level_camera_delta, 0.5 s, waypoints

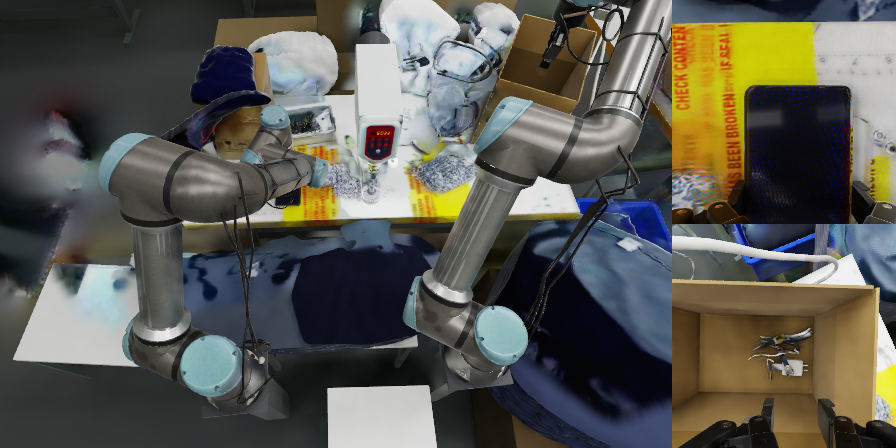R 556 750 922, -1 100 -1, -41 -2 -91, 40. L -175 1095 759, 0 100 0, -100 0 -1, 83. Camera 1096, -2 87 49, 100 2 0

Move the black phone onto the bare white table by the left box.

R500500500500500500500 L426438485499500500487
